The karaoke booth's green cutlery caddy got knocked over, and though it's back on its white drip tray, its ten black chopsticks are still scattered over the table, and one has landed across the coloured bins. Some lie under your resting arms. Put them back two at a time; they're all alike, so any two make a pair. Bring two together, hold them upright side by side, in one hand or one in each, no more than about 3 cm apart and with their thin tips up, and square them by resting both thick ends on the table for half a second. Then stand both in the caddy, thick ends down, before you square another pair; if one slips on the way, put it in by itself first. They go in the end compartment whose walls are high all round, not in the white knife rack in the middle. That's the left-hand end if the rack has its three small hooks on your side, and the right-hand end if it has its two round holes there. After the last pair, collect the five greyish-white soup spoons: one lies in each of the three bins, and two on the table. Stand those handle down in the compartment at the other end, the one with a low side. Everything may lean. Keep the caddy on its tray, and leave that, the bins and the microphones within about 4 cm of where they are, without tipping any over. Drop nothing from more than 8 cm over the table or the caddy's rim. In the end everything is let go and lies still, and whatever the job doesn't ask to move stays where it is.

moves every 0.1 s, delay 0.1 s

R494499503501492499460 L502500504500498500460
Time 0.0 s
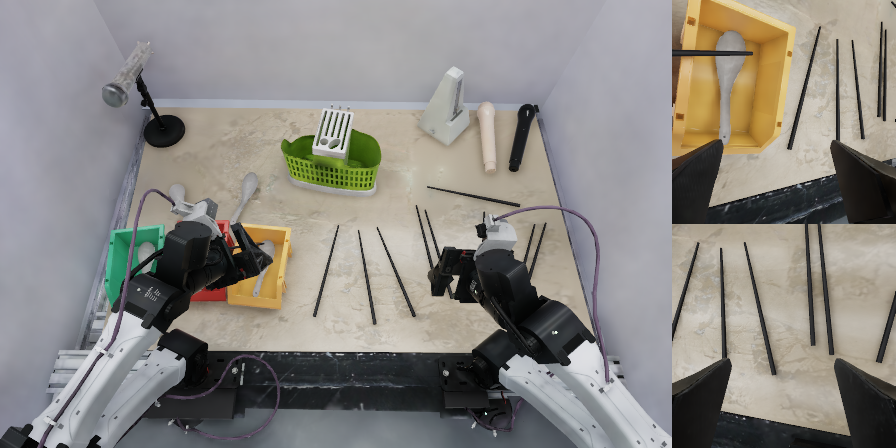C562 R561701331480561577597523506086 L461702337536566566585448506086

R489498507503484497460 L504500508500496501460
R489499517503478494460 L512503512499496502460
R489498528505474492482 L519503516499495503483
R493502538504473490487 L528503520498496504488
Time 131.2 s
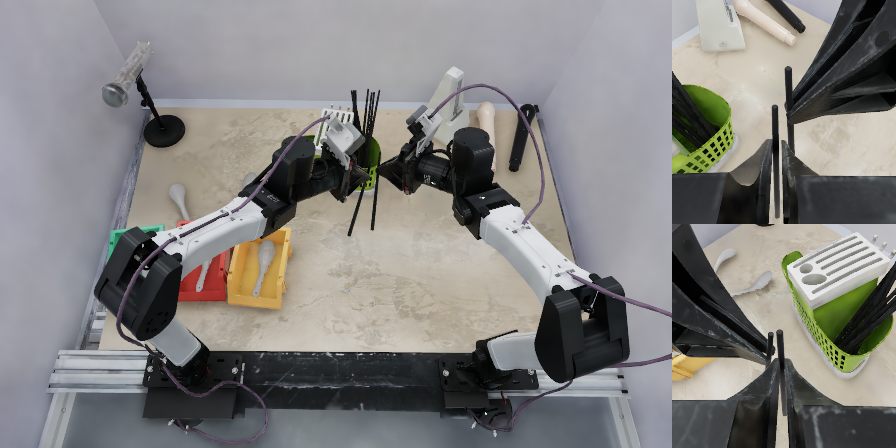C562 R525679380420523555559518578005 L520684378582525552556489418005

R499435505520500509496 L497419509521497483496
R499434506521500509496 L497417510522497483496
R499434506522500509496 L498419511521497483496
R499442506520499508496 L499428510520498484496
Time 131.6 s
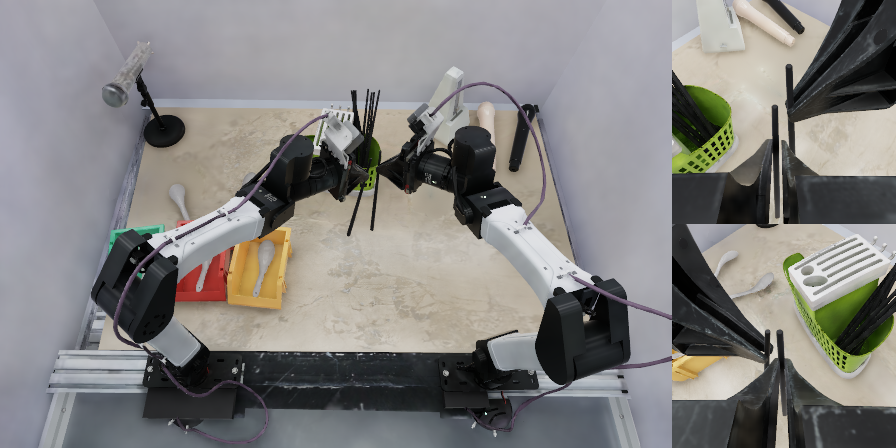C562 R525674379419520556559518579005 L519677379582520554556491418005

R499434511516499507496 L501424513515498487496
R499428516511499505496 L504423515510499491496
R499424524507500504496 L506420521506500494496
R499436528502500502496 L506430524502501497496
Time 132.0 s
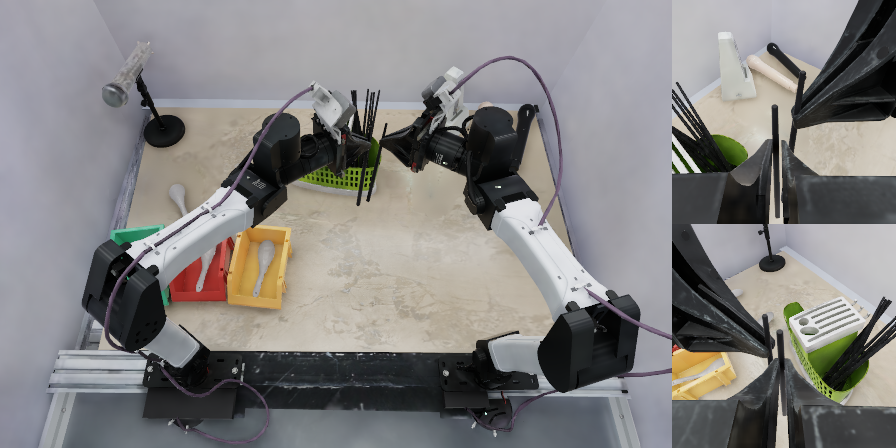C562 R525648382418504557557508582004 L519649382582502557557496418004

R499467535495500501496 L508466532496502501496
R499490542491500500496 L511499539491503505496
R498503540490499499496 L513519539489503506496
R498509543493500500496 L513524543491503505496
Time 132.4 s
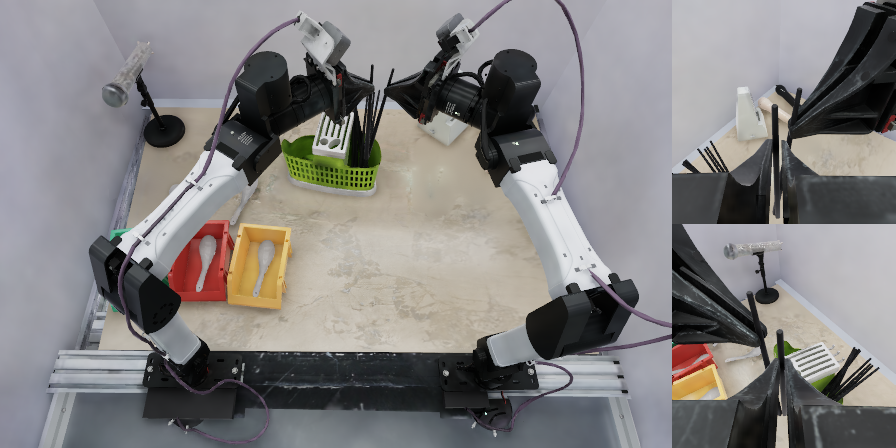C562 R525634393418503557557510581004 L518632392582500557557495418004

R499507545496500500496 L512519544494502503496
R499506546 L511512544497502501496
R499511550501501501496 L511516546499502499496
R499519549 L511521547500502499496
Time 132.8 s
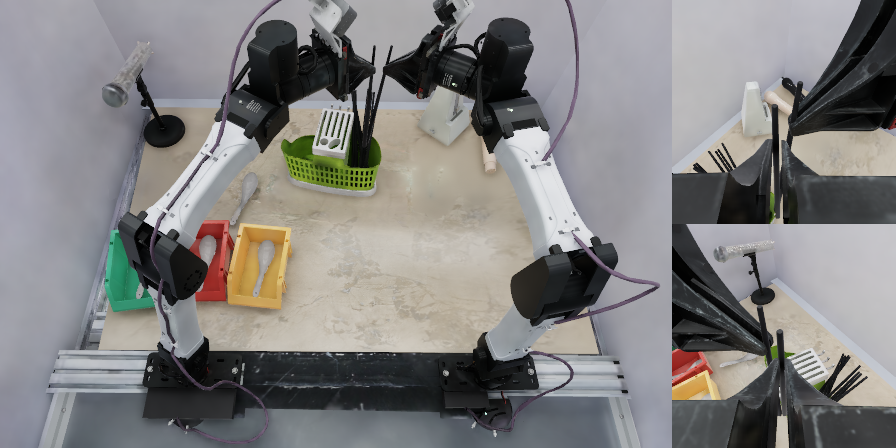C562 R525633405418505557557513581004 L519632404582504558558493419004

R498520541502501502496 L511523539501502499496
R498523537504500502496 L512529536502501498496
R497526532505500503496 L511533532503501498496
R497532526506500503496 L511538527504501497496
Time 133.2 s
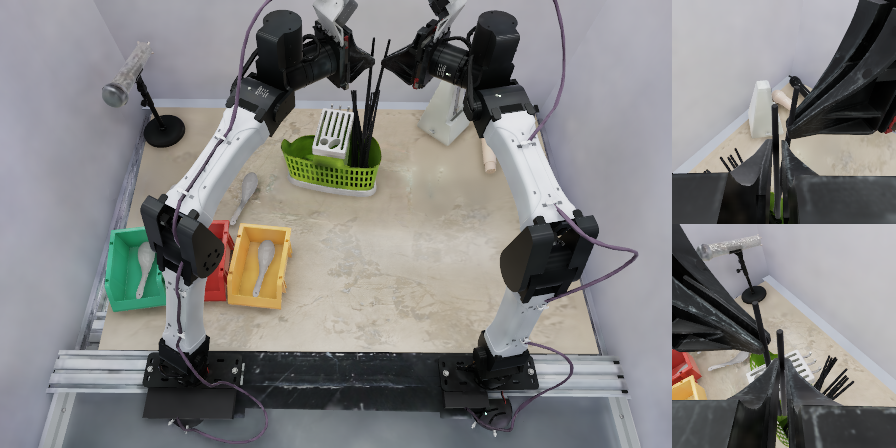C562 R525640414418505557557516580004 L520639413581505558558491419004

R498545522504500503496 L511548524503501498496
R498542518502501502496 L510547519
R498543514501500502496 L509545515501501499496
R499542512502500502496 L509542512502501498496
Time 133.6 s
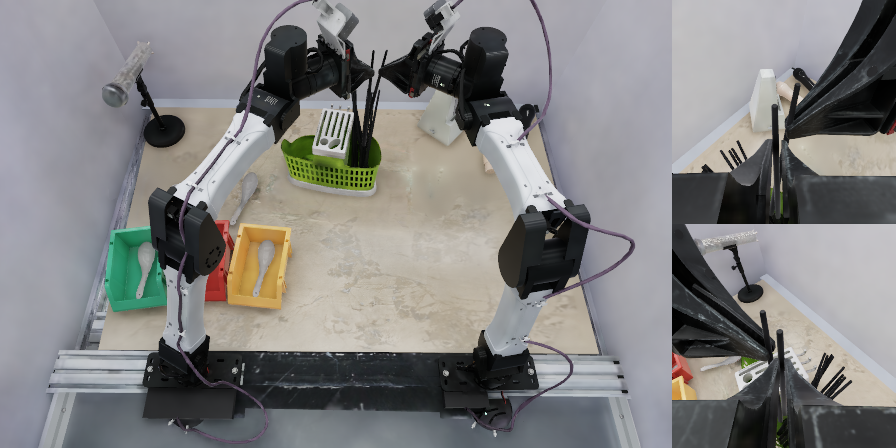C562 R525651418418504557557518580004 L521651417581508558558489420004

R499542509 L508543511
R499548508500500502496 L507547510501501499496
R499549508500500502496 L506545509501501499496
R499540508 L506534508
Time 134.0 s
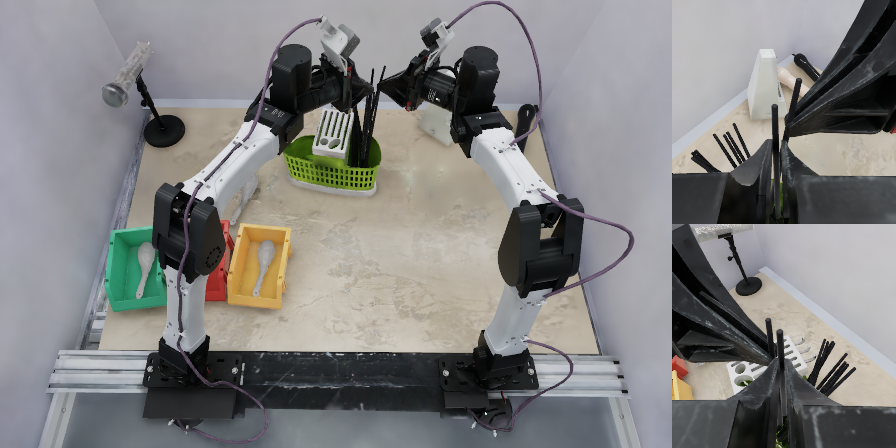C562 R526661418418505557557520580004 L521663418581511558559487420004

R499542507499501501496 L505537508501501499496
R499542507499501500496 L506539508501501499496
R500542505499501500496 L506543507500501500496
R500544506498501500496 L505546507499501500496
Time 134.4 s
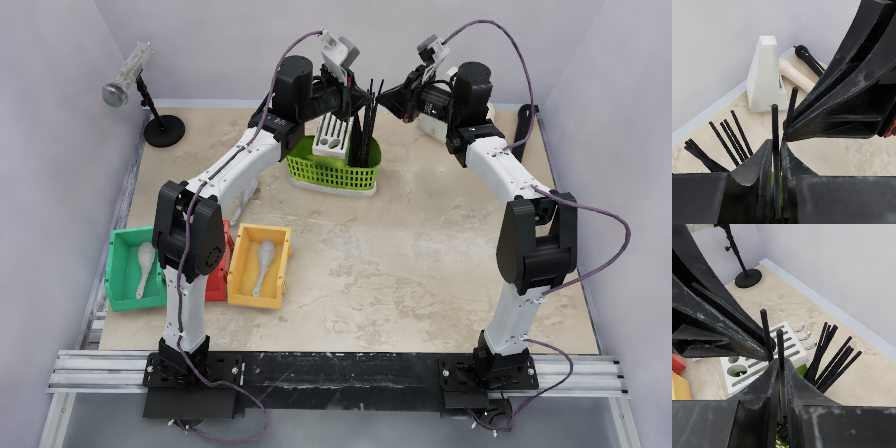C562 R526670418418506557557523579004 L521669418581513557559486420004

R500540505498501500496 L505542507499501500496
R500534505498501500496 L505537507499501500496
R500525504 L505528507
R500521504 L505523506
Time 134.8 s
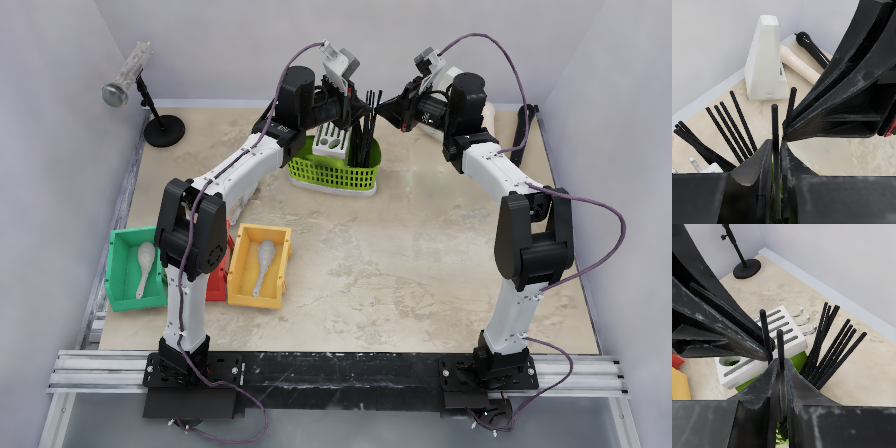C562 R525677418418508557557526578004 L521676418581516557559484421004

R500519504501501499517 L504521506502501499517
R500519504501501499517 L504521506502501499517
R500515504501501499515 L504517505502501500516
R500510503 L505514504
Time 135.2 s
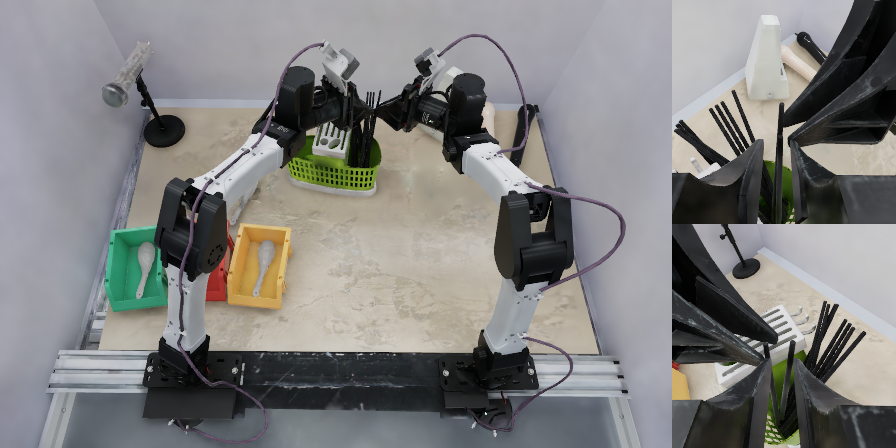C562 R526677418418508557557526578020 L521676418581515557559484421020

R501507502 L502508500500502500500
R502504500 L499500496
R505500498501500499500 L489491490500502500500
R508496495 L480481484499502501500
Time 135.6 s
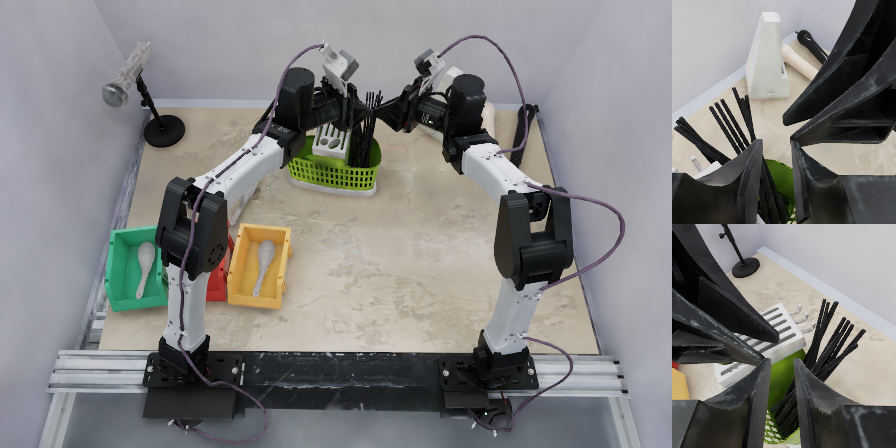C562 R526677418418509557557527578020 L521677418581516557559484421021

R511492492 L470479475496499503509
R513486490 L465474469495497505509
R509485490 L475479473497497504507
R508484489 L477495472493496506500
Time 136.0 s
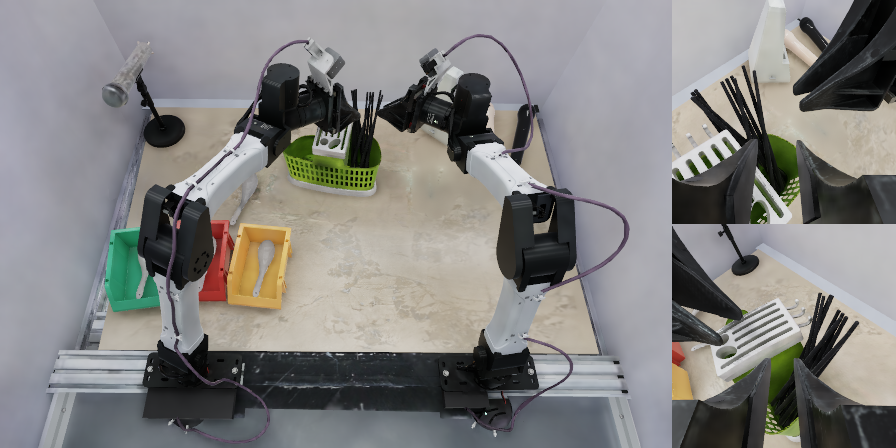C562 R529676417419509557557528577020 L511670411579522557561481423029

R508487489 L476514472489493509500
R508491490 L477526475488493510500
R510490490 L475526473487491511500
R510489490 L474521471488491511500
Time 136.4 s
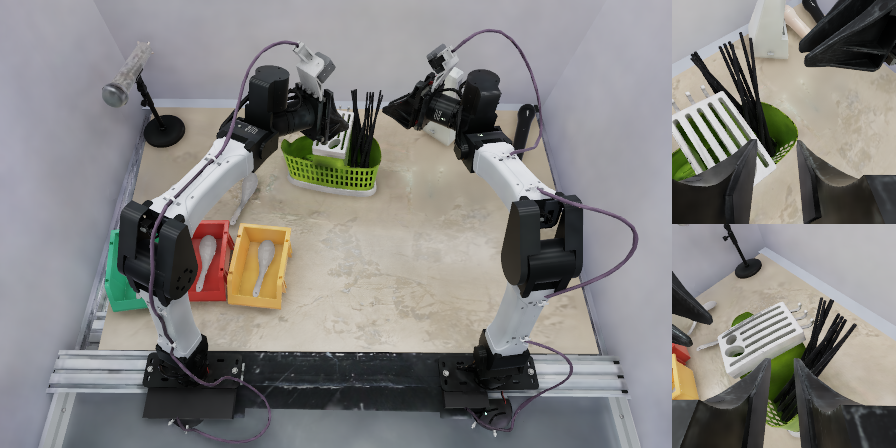C562 R531672416418509557557528577020 L505674403574535558566477429029

R509490491 L476518472489491510500
R510490490502500499506 L475518469489491510500
R510490490503501498506 L475521467488491511500
R509491491503501498505 L477522470488492510500
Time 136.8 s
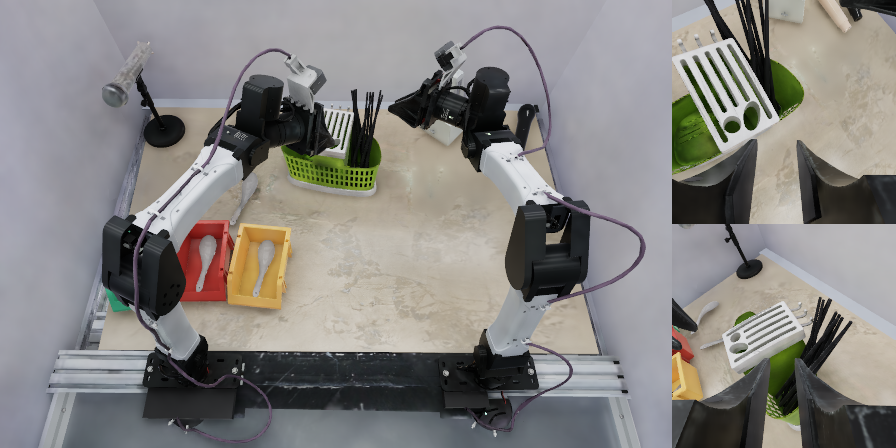C562 R534669414419509557557528577025 L497678395565548559574476438029

R510492490504503497505 L477523468487492510500
R511494489505505497505 L478525466486491511500
R511497490505505497500 L481523469487492510500
R512499490506507496500 L480524467487492510500
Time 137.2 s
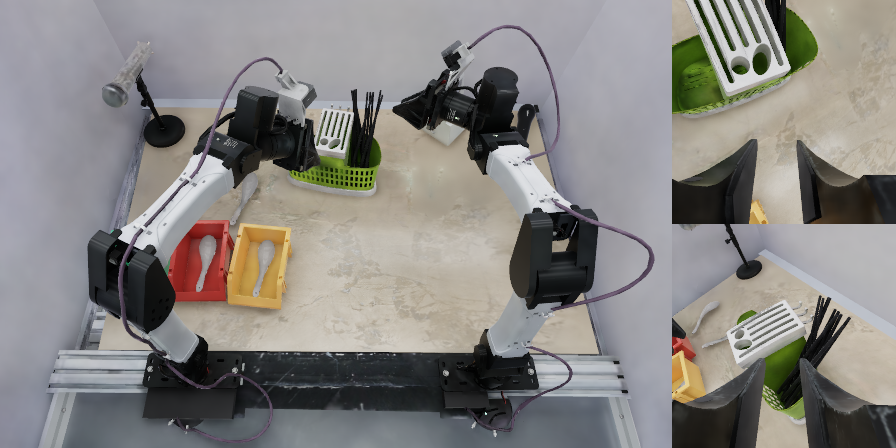C562 R536667411419509558558527576030 L490683386555562556581476447029

R513499491507508495500 L478525466486492511500
R512500492506508495500 L480524469488492510500
R512499491507508495500 L479524468487492510500
R513499490507509495500 L478525466487491511500
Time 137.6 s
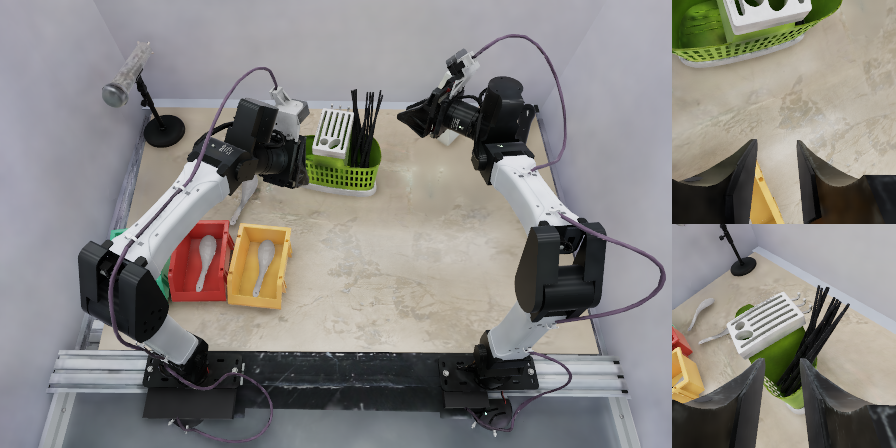C562 R539667407422510562563524574030 L484688377546573551587477456029

R512503491506508495500 L480523471488493509500
R513502491507509495500 L479525469487492510500
R513501491507509495500 L478526468486492511500
R512502492507508495500 L481524472488493510500
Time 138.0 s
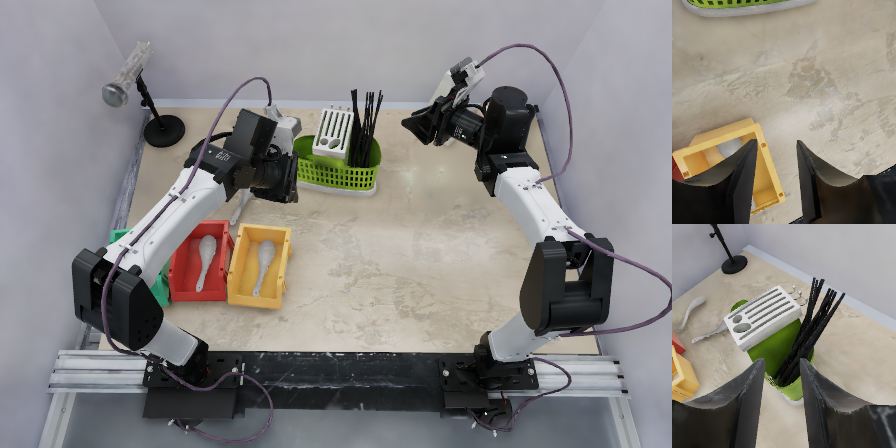C562 R541669402427512567568522570030 L477695368534584543592479467029

R512499491508509495500 L479525469488493510500
R513499490508509495500 L478526467487492511500
R511501492507508495500 L481522472489493509500
R511499491508508495500 L480523471488493510500
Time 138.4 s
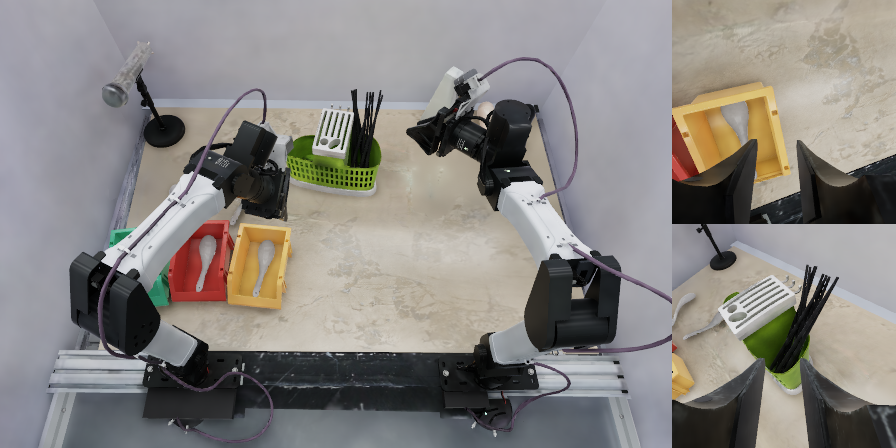C562 R544670398431513571572519566030 L472700361525590535595483475029

R511500491508508495500 L478526469487492511500
R510502492507507495500 L481523473489494510500
R510500490508508495500 L479526472488493510500
R511499489508508494500 L478527472488493511500
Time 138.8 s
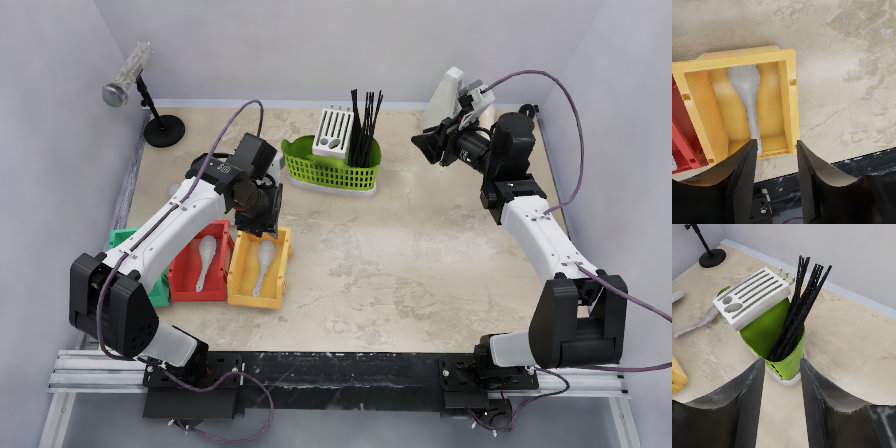C562 R546670395435513575576516563030 L467705354517595526598488482029

R512503485508509494500 L478535473488493510500
R514501485508510494500 L480539475489494510500
R513503485508510494500 L486543484493496507500
R512503488507509494500 L491542494497497505500
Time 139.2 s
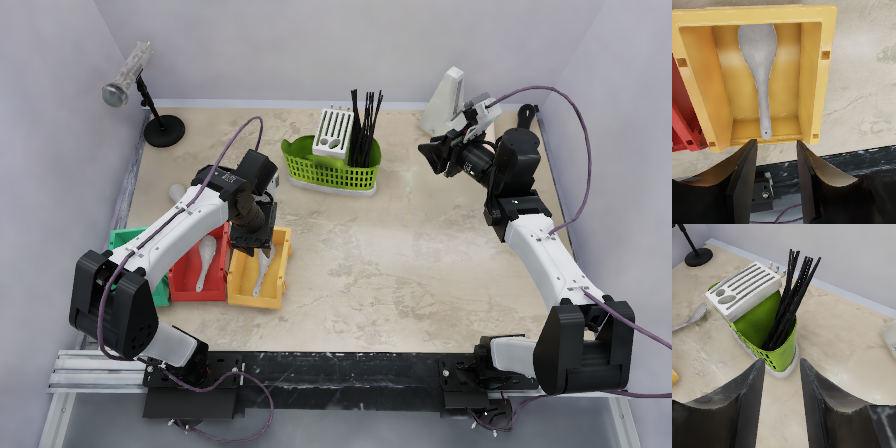C562 R550671389442512580581511557030 L462715345508599514599494489029

R509504491506507494500 L496535503501498503500
R507503494505506495500 L498532507502498502500
R505505494504506495500 L499530508502499502500
R504507494504505495500 L498530506
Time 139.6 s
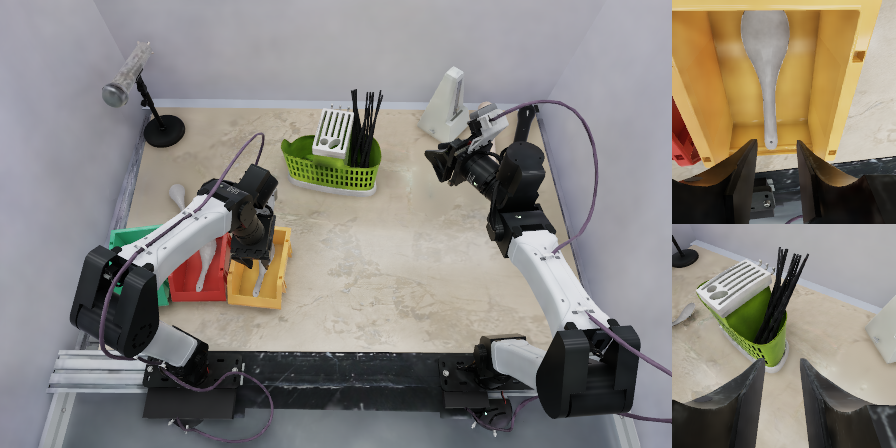C562 R552671386447511584585507553030 L461722344507599514599494490029

R503507495503504495500 L497527505
R504506496503504496500 L497524504
R503506499502503496500 L497519504
R502507498502503497500 L496518501500500503500
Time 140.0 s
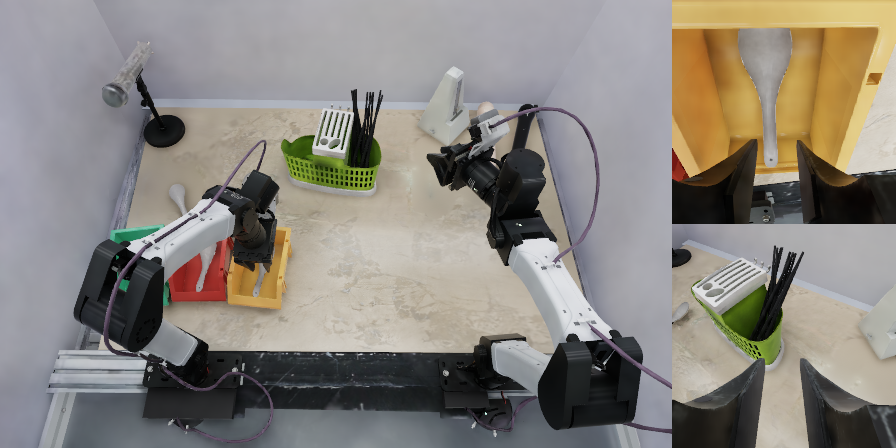C562 R553671384449510585586505551030 L461727345507599514599494490029

R501506498502502497500 L495518499499500504500
R501506497502502497500 L494519497498500504500
R500505496503502497500 L493520496497500504500
R500505497502501497500 L494517497498500504500
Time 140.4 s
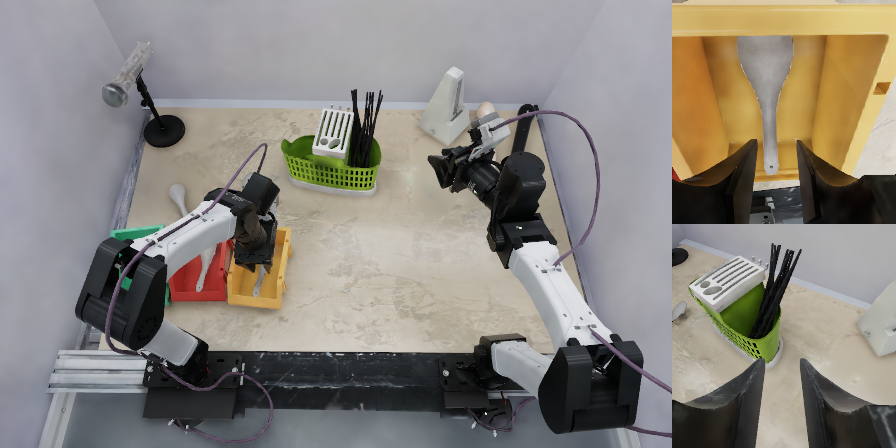C562 R554671383450510586587505550030 L461729344507599513599494490029

R500506498502501497500 L495515498499500504500
R500504501502501497500 L495512498499500503500
R500505501502501497500 L496512499499500503500
R500505501502501497500 L496511498499500503500
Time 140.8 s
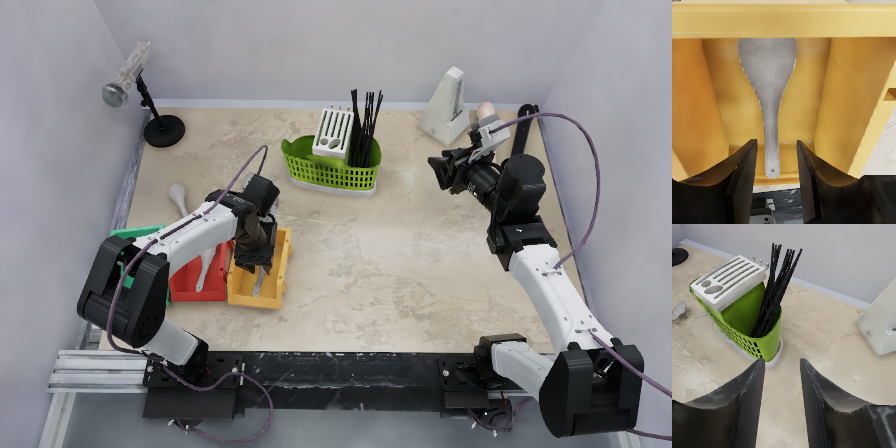C562 R553672382450510586587505550030 L461730344507599513599495490029

R500505501502501497500 L496511498499500503500
R500504501502501498500 L496510498499500503500
L497506499
R501497501 L499502501
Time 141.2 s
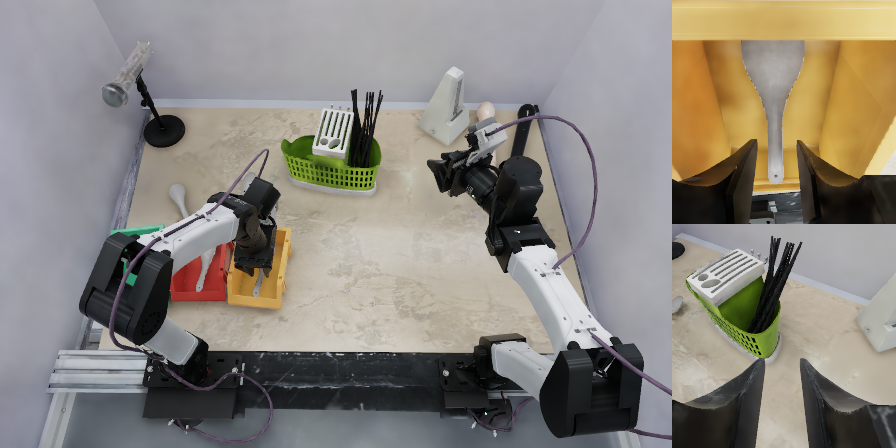C562 R553674382451512586587503549030 L460733344504599512600497491029

R500495502
R500495501
R499497500
hold
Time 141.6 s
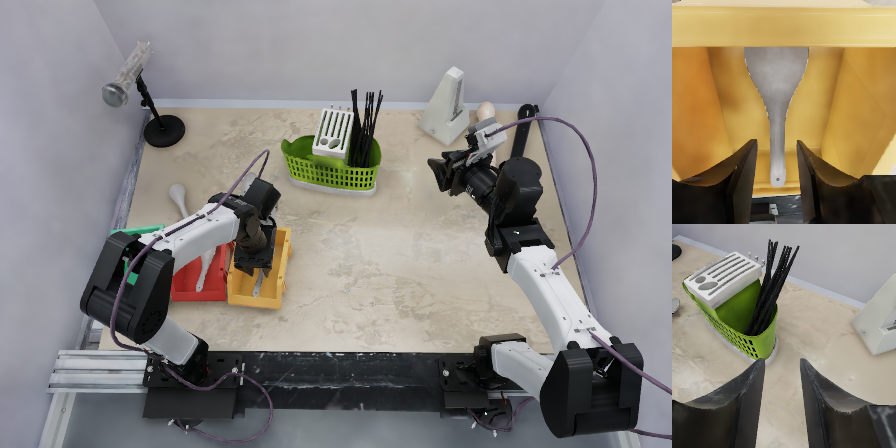C562 R554673383451510587587502549030 L460733344504599512600497491029

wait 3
L500504498498501501500
L500508496496503502500
L500512495494503503500
L500513496494503503500
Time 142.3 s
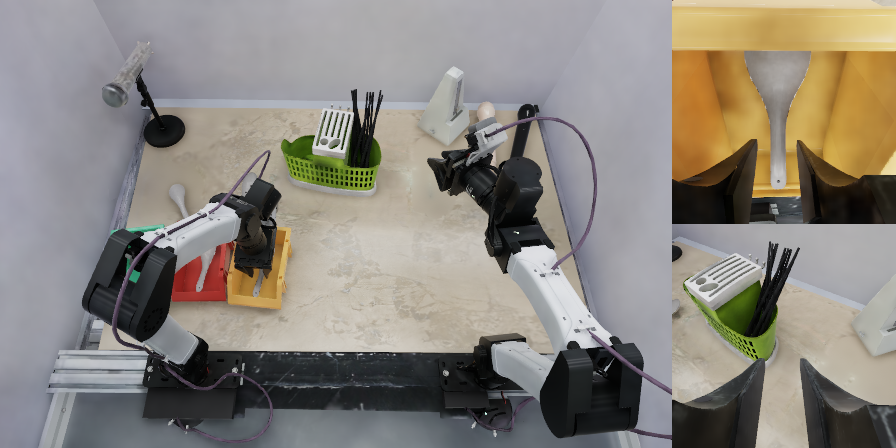C562 R553673383451509587587502549030 L459735343502600509600499491029

L501511498495503502500
L502507500497502502500
L503502502
L503498504
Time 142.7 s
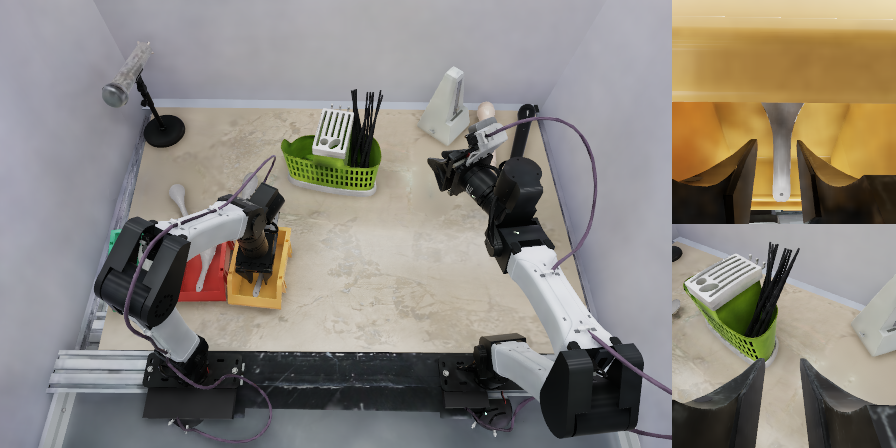C562 R553673383451509587587501549030 L458739341499600503600501490029

L504496505502502499471
L503495506502502499471
L503495505502502499481
L503496505502502499487
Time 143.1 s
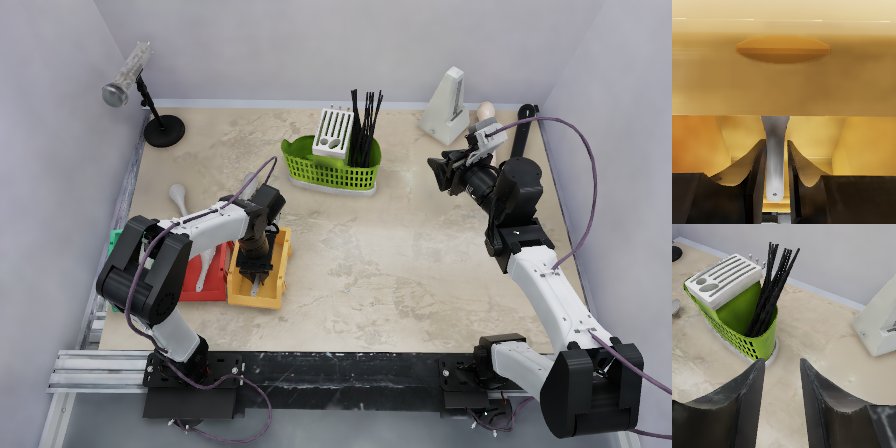C562 R553673383451509587587501549030 L459739341499600503599501490014

L503496505502501499487
L502497503501501499487
L500489498
L498482493
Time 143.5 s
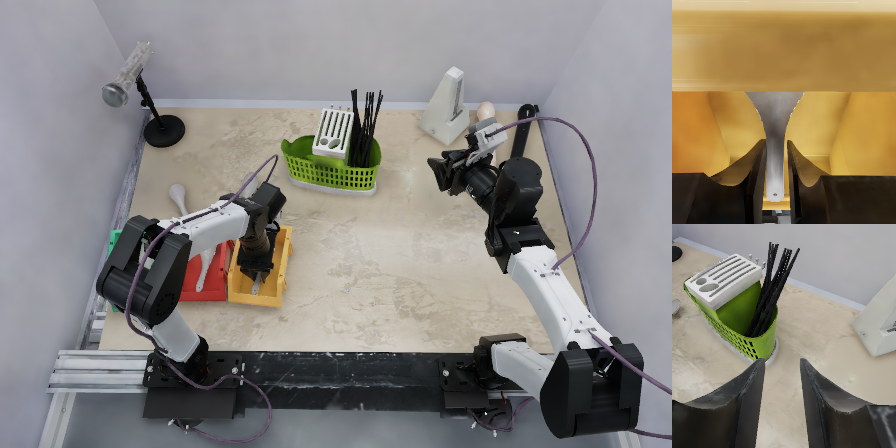C562 R553673383451509587587501549030 L459738342500600504599501489014

L497466490503500498490
L497453488505500497490
L498453490506500497490
L499460491505500497490
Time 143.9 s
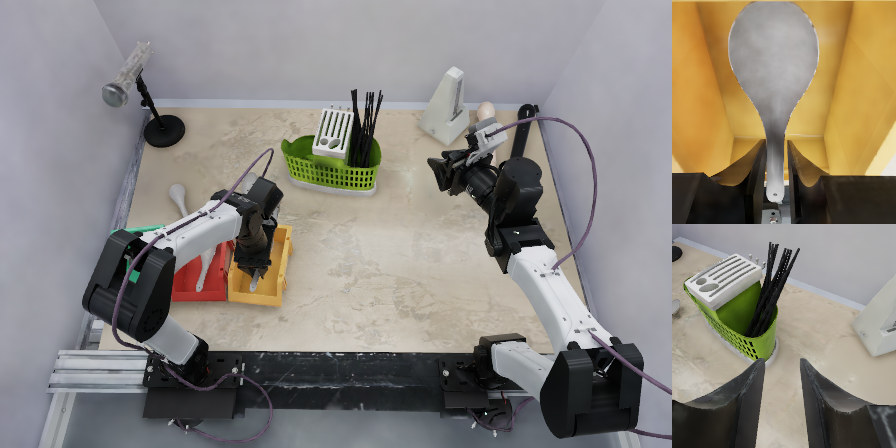C562 R553673383451509587587501549030 L460727342503599512599498488014

L498479490
L496493490497499501490
L496499491497498501490
L497500493497498501490
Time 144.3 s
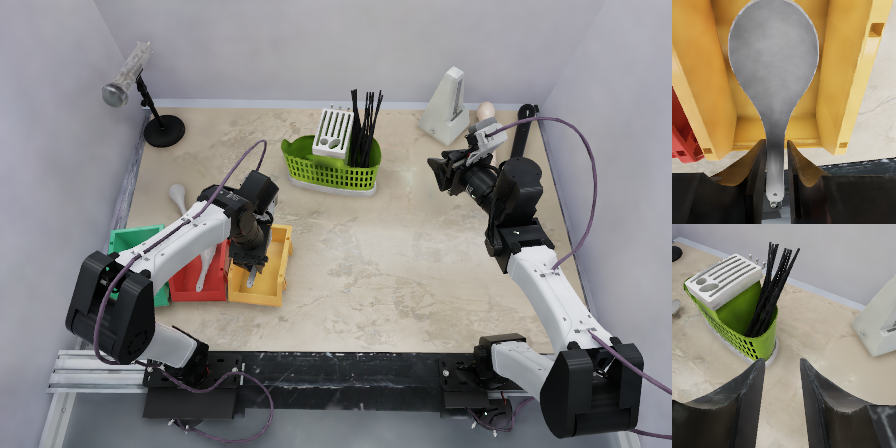C562 R553673383451509587587501549030 L460722341504599514599497487014

L498500495
L498500495
L499500496
L500500497
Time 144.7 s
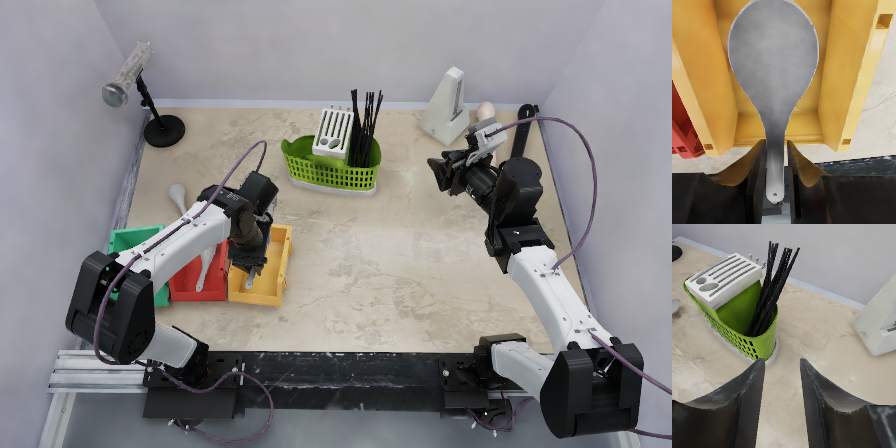C562 R553673383451510587587502549030 L459722340504599512599498487014

hold
hold
hold
hold
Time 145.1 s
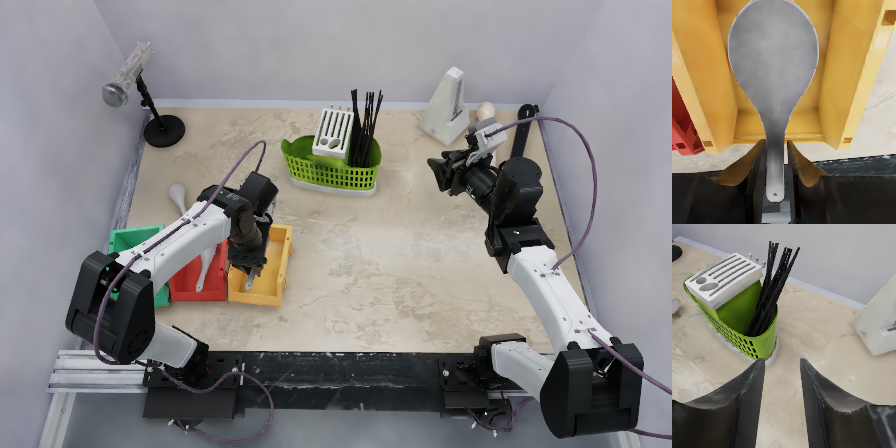C562 R553673383451510587587502549030 L459722340503599512599498488014

L501495501502501498490
L501491502504503497490
L504483507509506494490
L507477513513510491490
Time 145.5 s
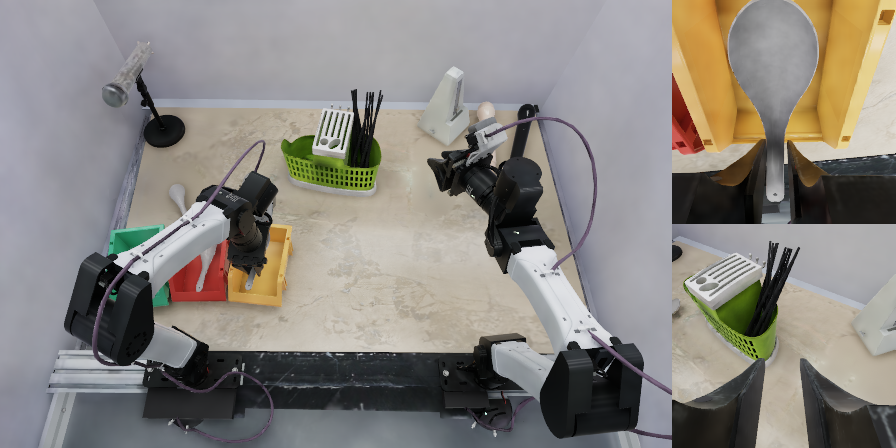C562 R553673383451510587587502549030 L459720340505599514599497488014

L511474520516514489490
L515474528518517487490
L518475535520519486490
L519475541521520485490
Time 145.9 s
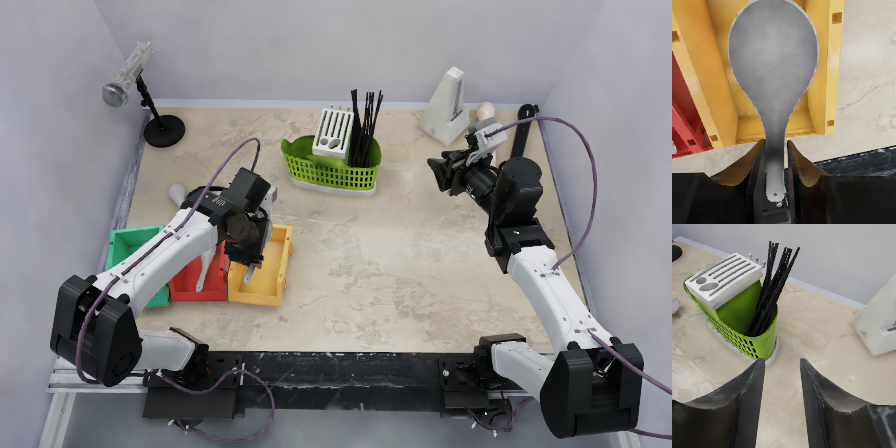C562 R553673383451510587587502549030 L461714344516595526597491476014

L520474543522521485490
L522472545523522484490
L523470545525522484490
L523468545525523484490
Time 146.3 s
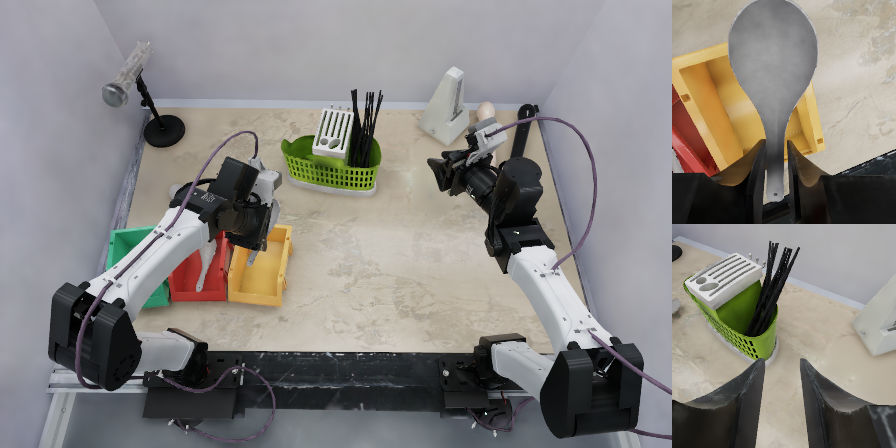C562 R553673383451510587587502549030 L465708354533587537589484457014

L523467545526523484490
L523465545526523483490
L523466545526523483490
L523466544526523484490
